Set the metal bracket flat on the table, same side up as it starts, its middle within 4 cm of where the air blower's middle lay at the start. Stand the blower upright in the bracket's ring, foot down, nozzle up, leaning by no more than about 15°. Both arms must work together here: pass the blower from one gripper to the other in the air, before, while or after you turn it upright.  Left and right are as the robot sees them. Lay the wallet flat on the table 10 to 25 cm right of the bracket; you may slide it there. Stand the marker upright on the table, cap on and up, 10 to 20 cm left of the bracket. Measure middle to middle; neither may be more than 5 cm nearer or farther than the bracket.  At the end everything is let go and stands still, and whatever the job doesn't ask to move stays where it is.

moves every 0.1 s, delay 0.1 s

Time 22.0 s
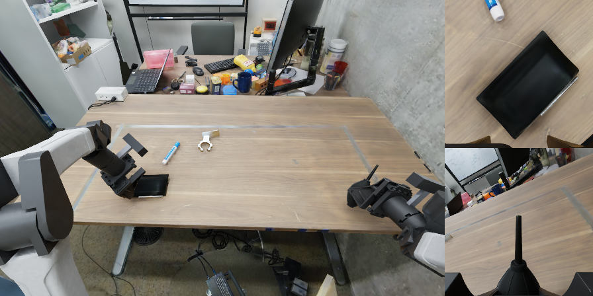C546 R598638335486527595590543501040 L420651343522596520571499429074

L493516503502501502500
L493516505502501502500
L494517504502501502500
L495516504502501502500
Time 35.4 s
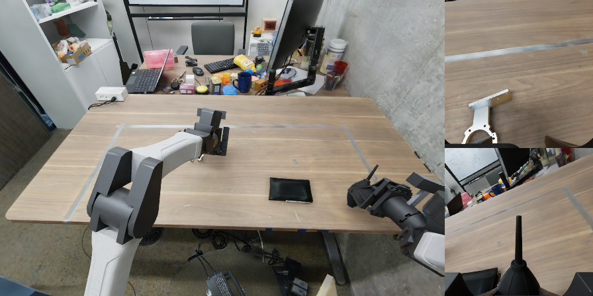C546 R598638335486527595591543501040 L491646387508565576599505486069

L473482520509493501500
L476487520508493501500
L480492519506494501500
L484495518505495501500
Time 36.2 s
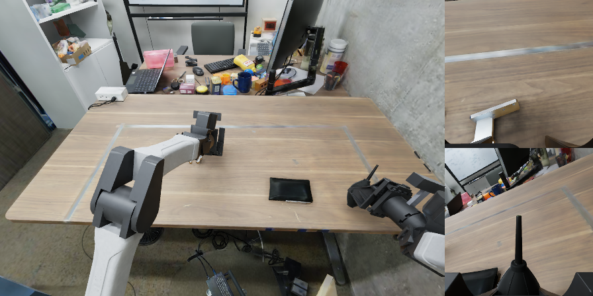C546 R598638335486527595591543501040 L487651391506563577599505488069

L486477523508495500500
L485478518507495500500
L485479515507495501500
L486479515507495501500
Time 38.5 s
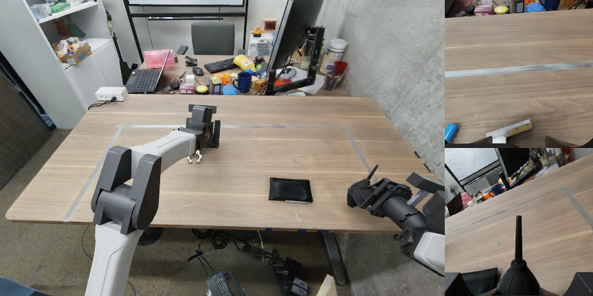C546 R598638335486527595591543501040 L483646398502558582600506493069

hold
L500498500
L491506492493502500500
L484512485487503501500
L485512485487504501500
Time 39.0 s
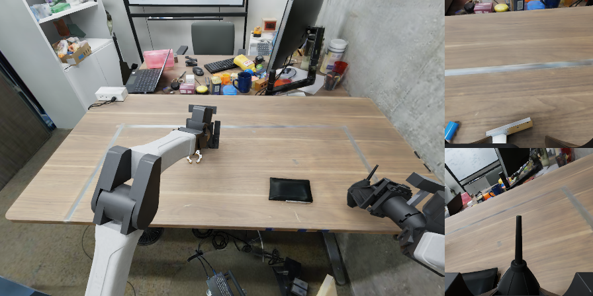C546 R598638335486527595591543501040 L482647396502560580600506493069

L481514487487503500500
L481515488487504501500
L487514490489504500500
L492518495491504501500
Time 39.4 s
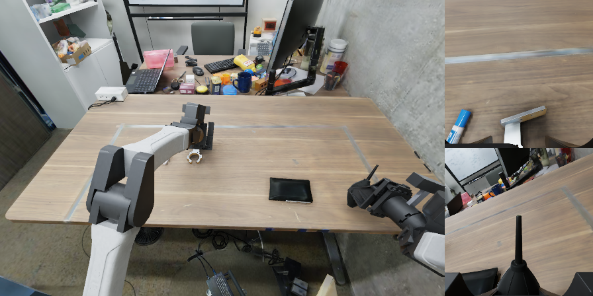C546 R598638335486527595591543501040 L477648394501567574600506493069

L496524498492504501500
L498528499492504501500
L498531500493503501500
L497531500493503501500
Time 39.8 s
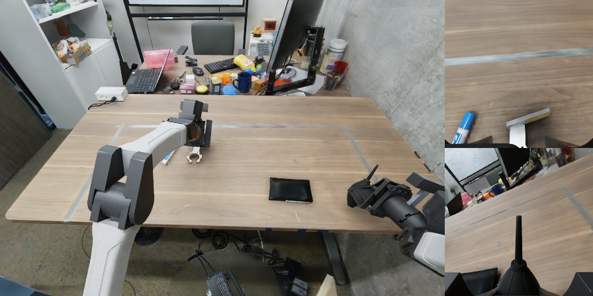C546 R598638335486527595591543501040 L475648395502570571599506492069

L498528502495502501500
L498524504496502501500
L499522503497502501500
L498520501497503501500
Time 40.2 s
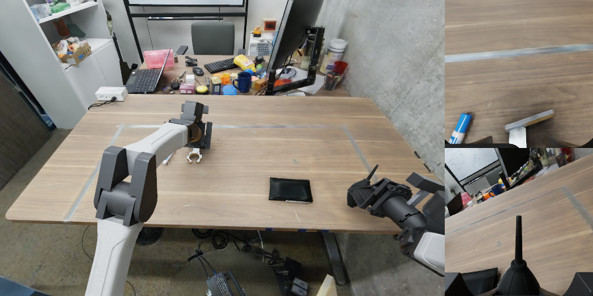C546 R598638335486527595591543501040 L475651396501571570599506492069

L498520499496503501500
L498519499496502500500
L498519499497502500500
L498520498496502500500
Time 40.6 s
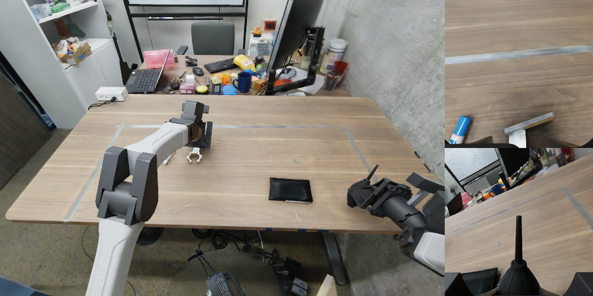C546 R598638335486527595591543501040 L475651397501571570599507492069

L498521497496502500500
L498519497497502500500
L499513498
L500506499
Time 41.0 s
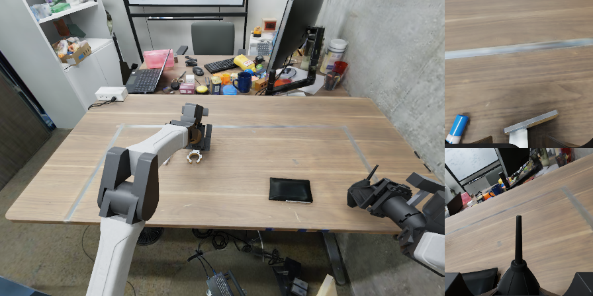C546 R598638335486527595591543501040 L474655397502573568599506490069

L501503499
L501502499
hold
hold
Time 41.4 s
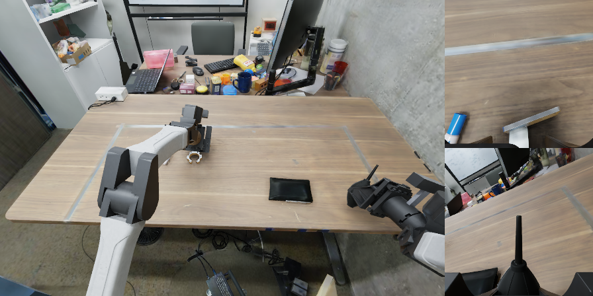C546 R598638335486527595591543501040 L474656396502574567599506489069

L501497503
L501496503
L501497502
L501498501
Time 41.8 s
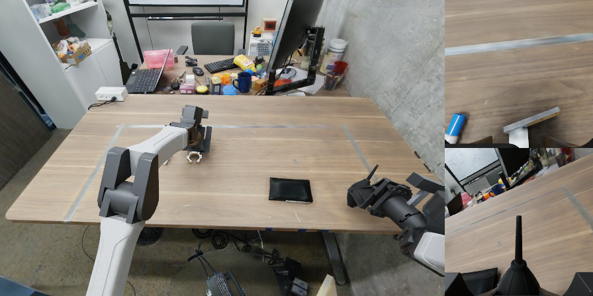C546 R598638335486527595591543501040 L474656396503573568599506489069

hold
hold
hold
L500499500500500500460
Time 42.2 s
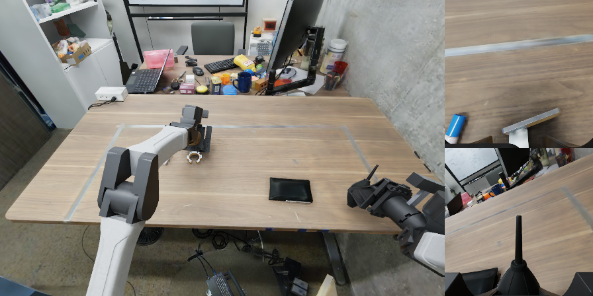C546 R598638335486527595591543501040 L474656396503573568599506490069

L500498500500500500460
L500499500500500500460
L500498500500500500465
L500499500500500500477
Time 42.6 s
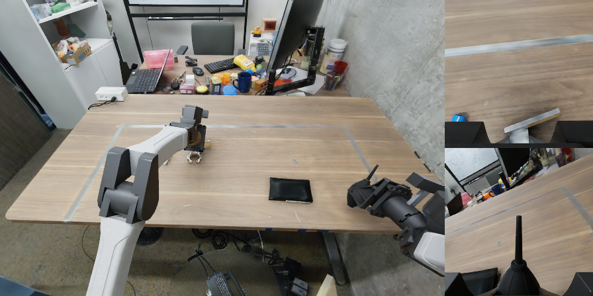C546 R598638335486527595591543501040 L474656396503573568599506490023

L500499500500500500478
L500499500500500500478
L500499500500500500478
L502474497502500500490
L503449494504500499490
L512444486503498499490
L520439478502496499490
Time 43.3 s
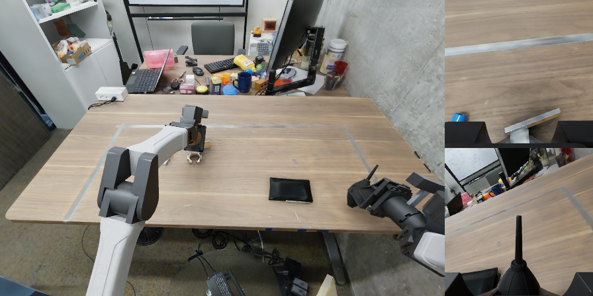C546 R598638335486527595591543501040 L474656395502574567599506489022

L521444483504496499490
L526461478502495499490
L526479473499493500490
L524492466495491500490
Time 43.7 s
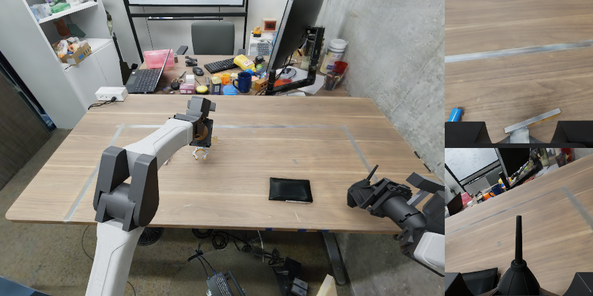C546 R598638335486527595591543501040 L483645391504573568599505488022

L514492473496491501490
L517485475499491500490
L520478477502490500490
L525476474503489499490
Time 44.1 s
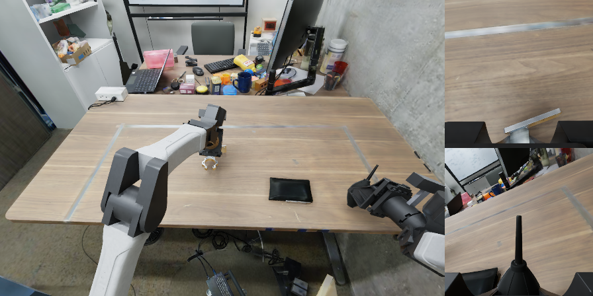C546 R598638335486527595591543501040 L491650382501578563599506491022

L520473480503491499490
L522471478504491499490
L521472477504490499490
L523472472504489499490
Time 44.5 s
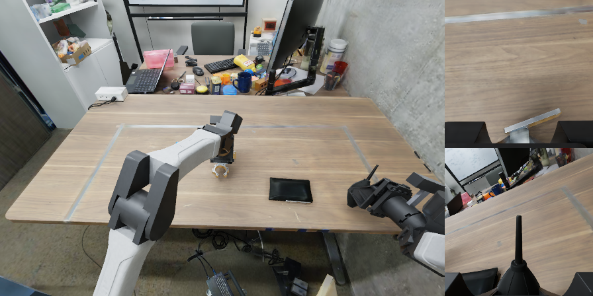C546 R598638335486527595591543501040 L500651375499579562600506494022

L515473479504490500490
L518474476505491500490
L518474473505490500490
L519474469506489500490
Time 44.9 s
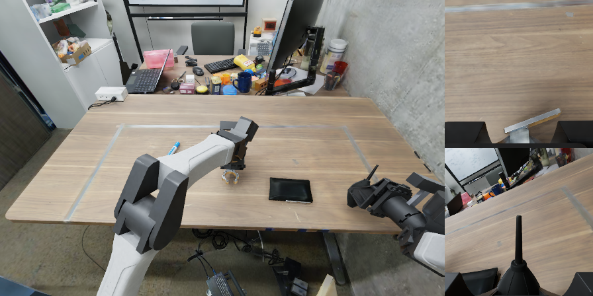C546 R598638335486527595591543501040 L508651367496579562600507498022

L514473477506491499490
L515473476507491499490
L515473474507491499490
L517473470507490499490
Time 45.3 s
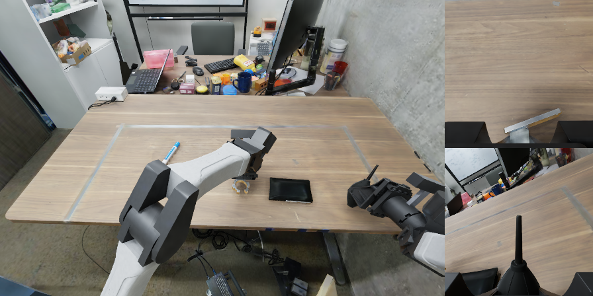C546 R598638335486527595591543501040 L516651359494578562600507501022

L519477472508490497490
L522480475510492495490
L513481485509492495490
L505487498508493496490
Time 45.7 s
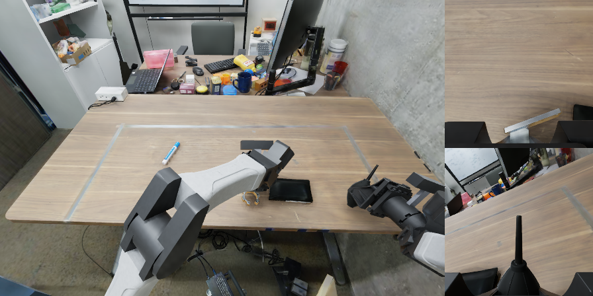C546 R598638335486527595591543501040 L523651349491577564600508505022

L501488508508493496490
L498492511508493497490
L497496510506494497490
L497499509506495498490
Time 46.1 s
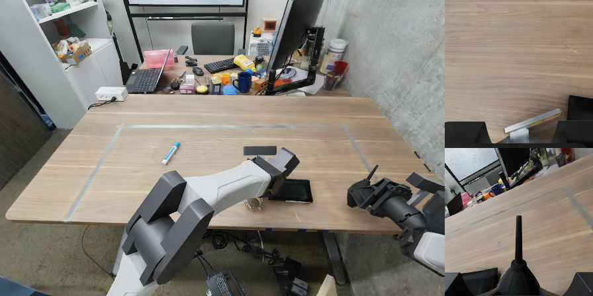C546 R598638335486527595591543501040 L525653345490576565600507506022

L497500509505495498490
L497501509505495499490
L498499509505495499490
L497502509504495499490
